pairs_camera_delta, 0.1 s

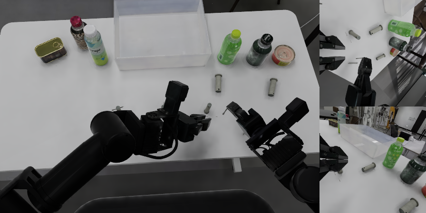R 224 3 790, -33 -50 80, 55 58 60, 2. L 132 44 771, 75 -10 65, 63 39 -67, 16. Camera 846, 0 -38 -93

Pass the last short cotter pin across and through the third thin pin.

R: position x=-21 y=-3 z=-7 rotation rx=+1.0 ry=-6.0 rz=+9.0 grip=-2 | L: position x=+6 y=-3 z=+0 rotation rx=-0.6 ry=+1.2 rz=+0.6 grip=+1
